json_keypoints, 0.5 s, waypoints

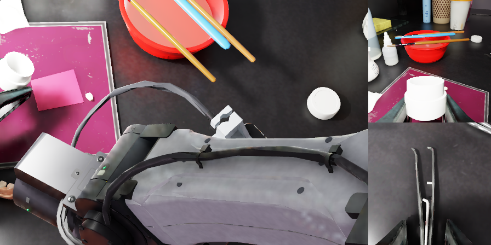R 231 -197 14, 39 -54 -75, -81 -59 0, 36. L 337 -18 64, 44 -88 -14, -89 -45 1, 31. Camera 3 3 713, 39 -25 -89, -15 -97 20
{"right": {"points": [184.1, -132.7, 103.6, 253.5, -180.6, 13.7, 208.0, -213.5, 13.6]}, "left": {"points": [283.6, 88.3, 81.4, 314.2, -29.3, 64.4, 359.7, -6.3, 63.9]}}

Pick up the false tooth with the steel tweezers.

{"right": {"points": [183.6, -131.8, 110.6, 243.0, -186.7, 20.6, 218.1, -204.7, 20.4]}, "left": {"points": [283.5, 88.2, 81.5, 319.5, -26.7, 64.4, 354.3, -9.1, 64.0]}}
